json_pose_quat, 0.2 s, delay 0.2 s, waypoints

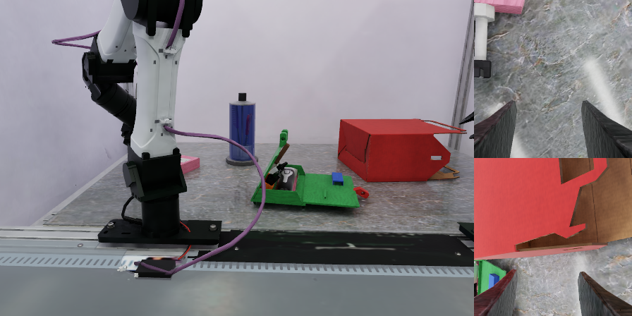R 317 -372 147, 76 48 -43, -6 -61 -79, 40. L 264 376 96, 66 -43 -62, -42 -89 17, 43. Camera -551 157 300, 96 4 -26, 4 -100 0
{"right": {"position": [0.317, -0.372, 0.147], "rotation": [0.390, -0.818, 0.213, -0.365], "gripper": 0.040}, "left": {"position": [0.264, 0.376, 0.096], "rotation": [0.171, 0.884, -0.161, 0.404], "gripper": 0.043}}

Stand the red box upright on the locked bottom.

{"right": {"position": [0.314, -0.366, 0.140], "rotation": [0.482, -0.760, 0.239, -0.364]}, "left": {"position": [0.280, 0.408, 0.078], "rotation": [0.130, 0.852, -0.199, 0.466], "gripper": 0.044}}
